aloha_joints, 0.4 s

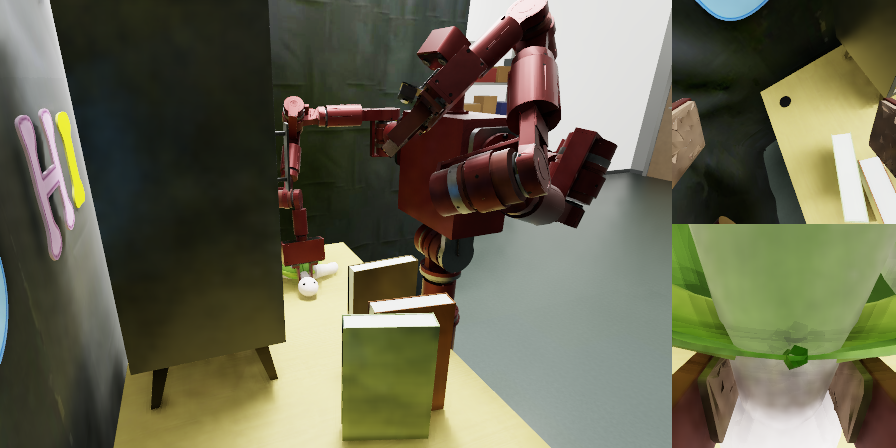R joints -1 79 -48 -81 106 33 151, 360 -247 30, -1 18 -98, -100 0 1, 32. L joints -22 68 -57 -116 -81 139 -46, 386 385 587, 76 -1 -65, -33 -87 -37, 74. Camera 680 926 677, -32 -88 -34, -94 34 0
[-0.377, 1.180, -0.989, -2.022, -1.406, 2.432, -0.807, 1.00, -0.020, 1.379, -0.841, -1.415, 1.855, 0.579, 2.627, 0.43]

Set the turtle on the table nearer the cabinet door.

[-0.377, 1.180, -0.989, -2.022, -1.406, 2.432, -0.807, 1.00, 0.034, 1.363, -0.829, -1.450, 1.887, 0.609, 2.614, 0.00]
